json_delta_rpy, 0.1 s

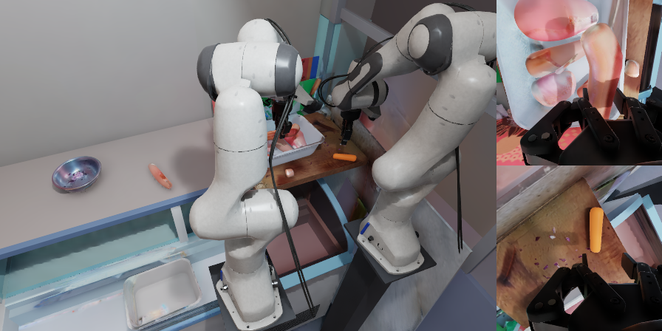R 396 -325 583, -2 -1 -100, -86 51 1, 54. L 474 -65 623, 0 0 -100, -100 -1 0, 40. Camera -427 391 1422, 67 -24 -70, -33 -94 0

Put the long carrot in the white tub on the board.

{"right": {"position": {"x": 0.3, "y": 0.2, "z": -16.2}, "grip": 0.61}, "left": {"position": {"x": 0.2, "y": 0.6, "z": -12.6}, "rotation": {"roll": 0.2, "pitch": 1.9, "yaw": 0.3}, "grip": 0.01}}
